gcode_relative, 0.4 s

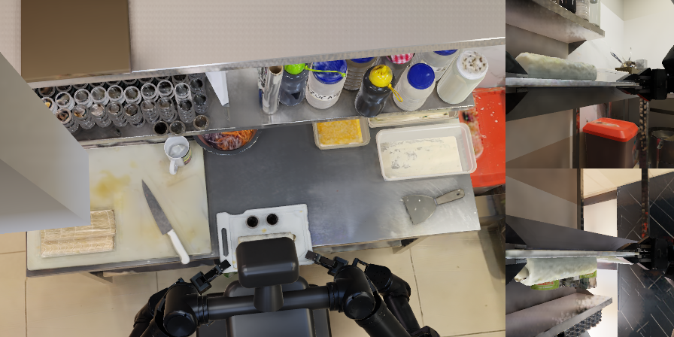R 161 -166 4, 49 87 0, 0 0 100, 8. L 159 116 4, 51 -86 0, 0 0 -100, 8. Camera -97 50 2076, 27 -3 -96, -10 -99 0

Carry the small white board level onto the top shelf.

T1 G91 G1 X0.8 Y0.4 Z10.1 A0.0 B0.0 C0.0 S0.0
T2 G91 G1 X1.6 Y-0.6 Z10.8 A0.0 B0.0 C0.0 S0.0
